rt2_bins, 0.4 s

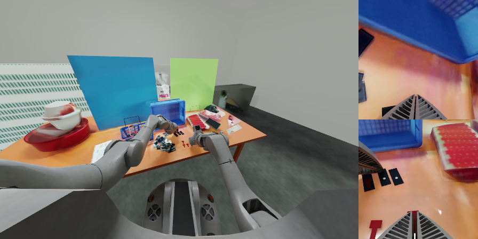R 404 -79 37, 77 16 -62, 20 -98 0, 3. L 537 37 15, 64 -32 -70, 32 -72 62, 0. Base. Camera -238 23 588, 87 -1 -50, 0 -100 1

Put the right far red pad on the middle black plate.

0 130 128 132 128 127 128 252 128 128 128 128 128 128 255 128 128 128
